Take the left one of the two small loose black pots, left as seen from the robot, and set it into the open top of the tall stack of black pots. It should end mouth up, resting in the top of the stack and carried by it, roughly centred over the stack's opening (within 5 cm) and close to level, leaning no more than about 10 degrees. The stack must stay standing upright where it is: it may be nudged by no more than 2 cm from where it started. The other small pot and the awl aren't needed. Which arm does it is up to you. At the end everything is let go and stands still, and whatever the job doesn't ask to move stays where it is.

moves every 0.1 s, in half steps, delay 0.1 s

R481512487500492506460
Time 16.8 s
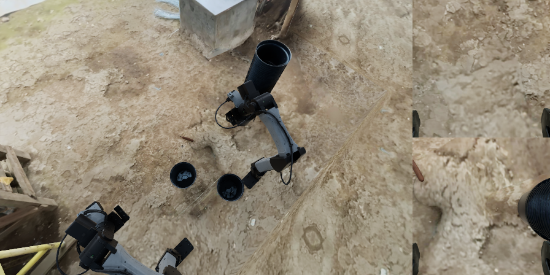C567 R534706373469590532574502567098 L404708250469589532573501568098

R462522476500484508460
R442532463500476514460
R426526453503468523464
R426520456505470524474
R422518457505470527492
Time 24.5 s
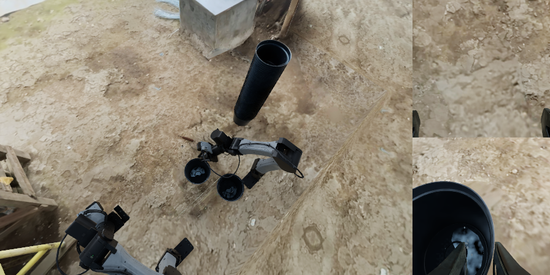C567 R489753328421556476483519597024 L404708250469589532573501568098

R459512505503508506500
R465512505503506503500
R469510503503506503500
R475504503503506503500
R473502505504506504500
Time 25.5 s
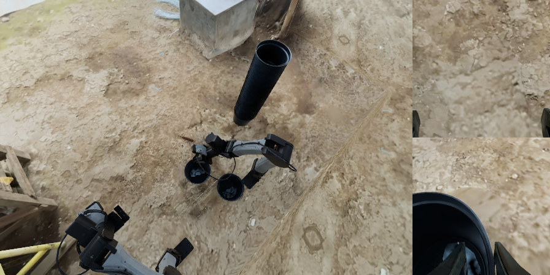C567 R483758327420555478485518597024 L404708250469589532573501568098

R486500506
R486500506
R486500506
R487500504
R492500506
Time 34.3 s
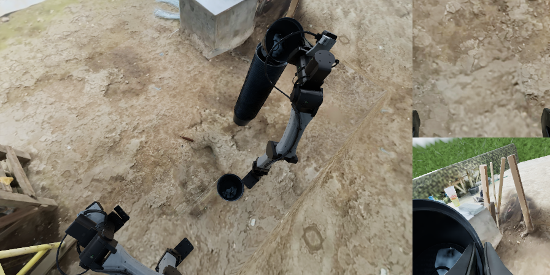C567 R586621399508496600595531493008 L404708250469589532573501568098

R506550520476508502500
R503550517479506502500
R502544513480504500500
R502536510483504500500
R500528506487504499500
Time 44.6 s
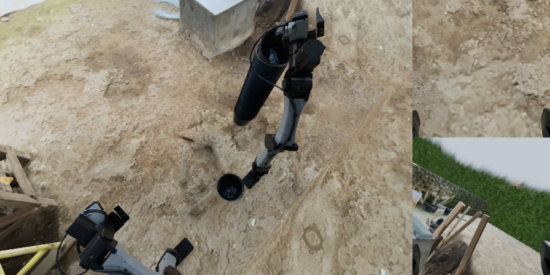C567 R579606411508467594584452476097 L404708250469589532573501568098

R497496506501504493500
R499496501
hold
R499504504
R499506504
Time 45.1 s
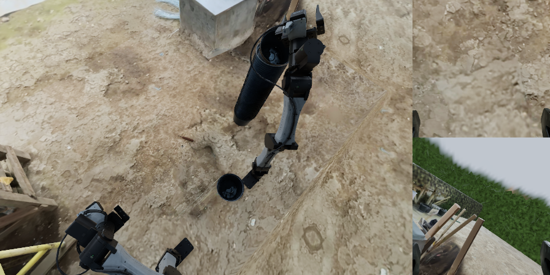C567 R579605411508465593581448473097 L404708250469589532573501568098

R500504506
R501504504
R501504504
R501504501
hold
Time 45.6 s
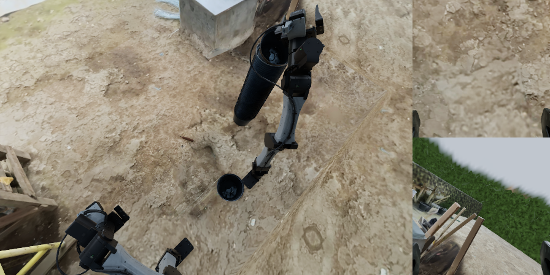C567 R579605412509466593581448473097 L404708250469589532573501568098

hold
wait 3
R504516516494498500500
R509534534489496500500
R509546542483496500500
R508556549479496502500
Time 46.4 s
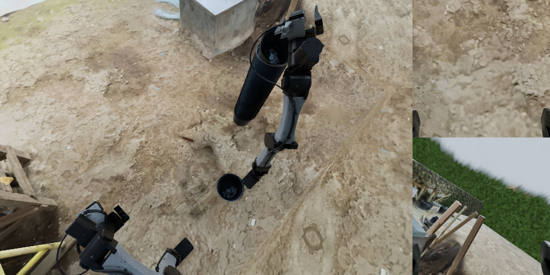C567 R579607414509468594581447474097 L404708250469589532573501568098

R503556548479496502500
R501552542480496503500
R502536527486496503500
R502532521487498504500
R502530518489498503500
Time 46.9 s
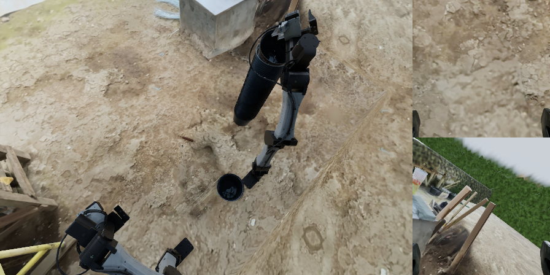C567 R580615421508479597581444481097 L404708250469589532573501568098

R502526516490498504500
R502522516492498503500
R503524517492498503500
R502524518492498503500
R502524516492498503500
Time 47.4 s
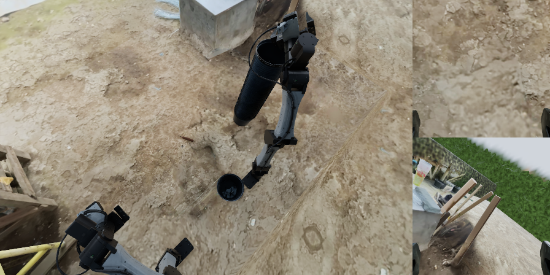C567 R580619423508484598581443485097 L404708250469589532573501568098

R502520513493498504500
R502518513494498503500
R502516513496498504500
R502516513
R502512510
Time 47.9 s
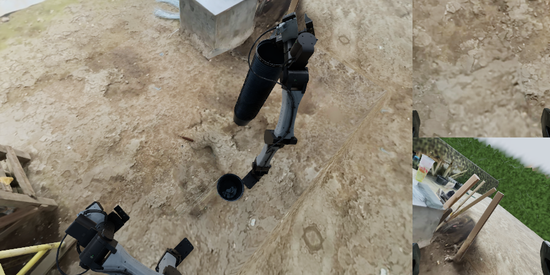C567 R580622424508487599581443486097 L404708250469589532573501568098

R501504504
R501494499
R503492497
R500494497
R500494497
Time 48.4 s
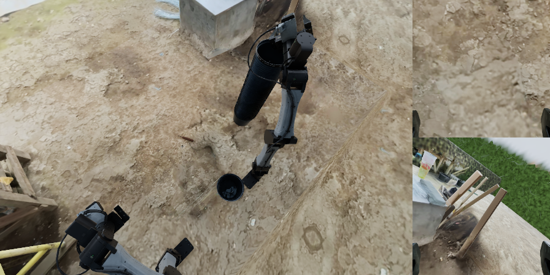C567 R580623425508489599582444488097 L404708250469589532573501568098

R500494497
R501490493
R501490493
R501490493
R500490492
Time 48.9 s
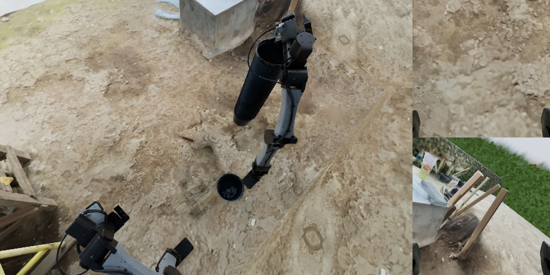C567 R580624426507489599582445488097 L404708250469589532573501568098

R499492493
R500494494
R499496496
R500496497
hold
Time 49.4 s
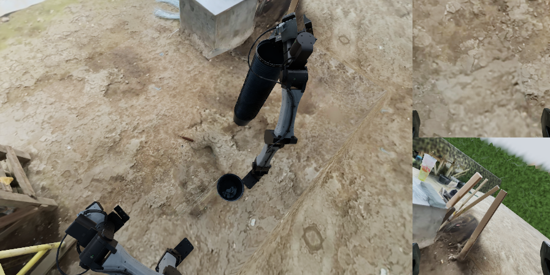C567 R580623425507488599582445487097 L404708250469589532573501568098

hold
R500508503
R500510506
R500510506
R500508506
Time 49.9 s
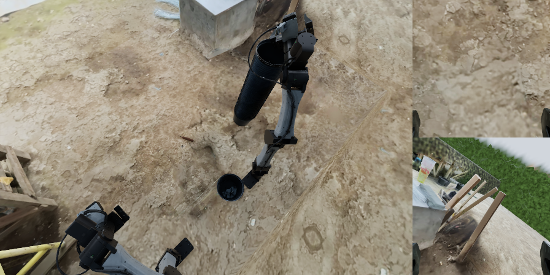C567 R580622424507487599582445487097 L404708250469589532573501568098

R500506503
R500506503
R500504503
R503486486504500499500
R505468469510500498500
R513458443510500498500
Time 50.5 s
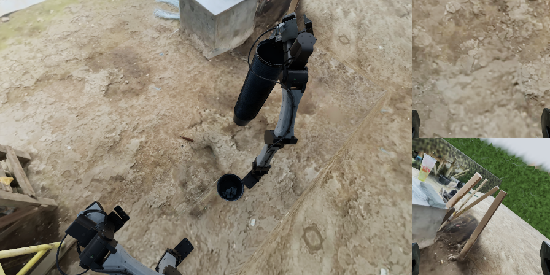C567 R580623425507488599582445487097 L404708250469589532573501568098

R520450422513500498500
R519456423510500498500
R519466421506498500500
R519484432
R521500445494496503500
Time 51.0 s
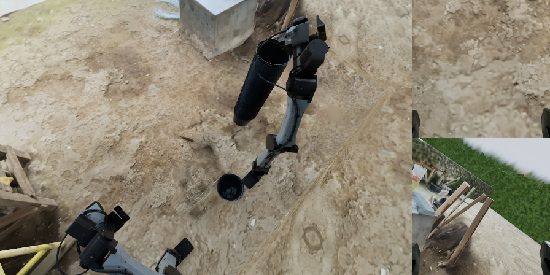C567 R585613410509480598581445481097 L404708250469589532573501568098

R511508469493494501500
R505512477492494503500
R505514483492494503500
R508514483492496503500
R505508477494496503500
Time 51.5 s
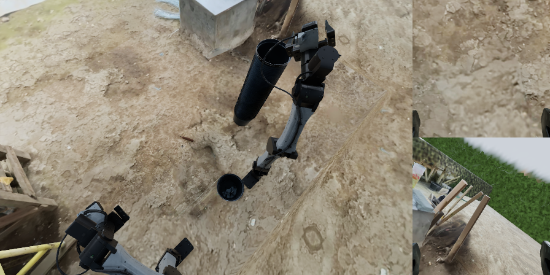C567 R589613403509482598581445482097 L404708250469589532573501568098

R503504477496496501500
R503502477
R503504483
R504506484497496503500
R503506486496496504500
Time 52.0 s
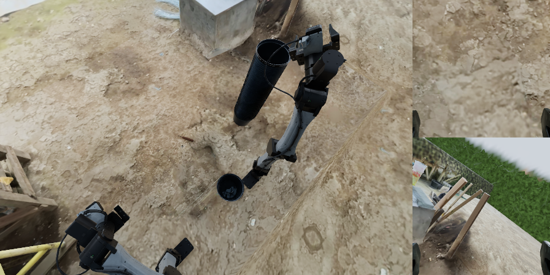C567 R590613398508482598581444483097 L404708250469589532573501568098

R501508493496496504500
R500506500
R500510506
R501508507
R503508508
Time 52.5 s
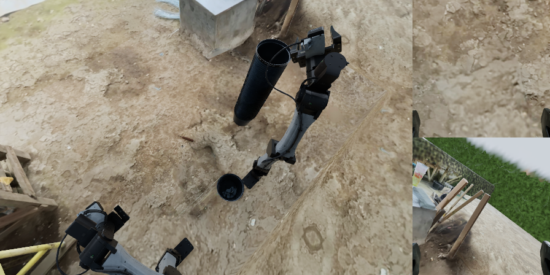C567 R591612395507482598582445484097 L404708250469589532573501568098

R503508508
R503508508
R504510510
R504508510
R503506508
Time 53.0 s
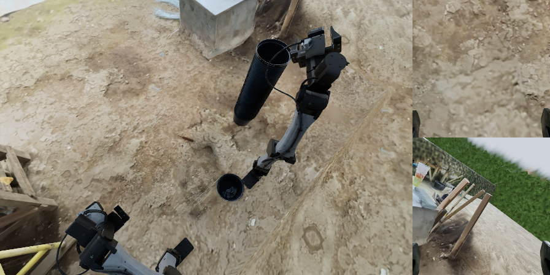C567 R590612395507483598582445485097 L404708250469589532573501568098

R501506507
hold
hold
R499496496
R499496496
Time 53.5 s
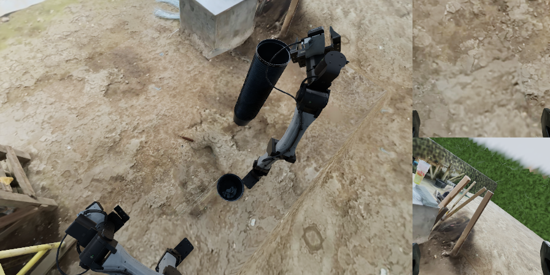C567 R591614397507485599583446486097 L404708250469589532573501568098

R499496496
R499496496
R499496496
R499496496
R499496496
R499496496
R499496496
R499496496
R499496496
R499496496
R499496496
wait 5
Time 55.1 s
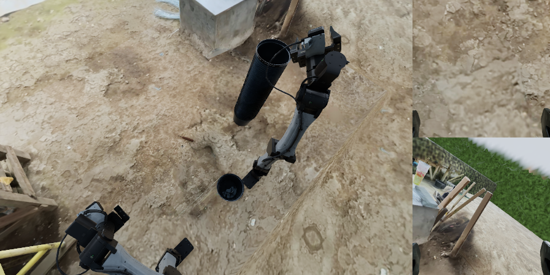C567 R591613396507484598583446485097 L404708250469589532573501568098

hold
hold
hold
hold
hold
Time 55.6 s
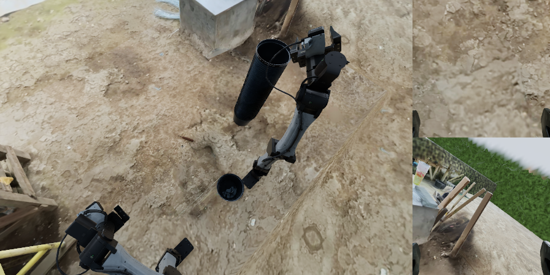C567 R591613396507484598583446485097 L404708250469589532573501568098

done
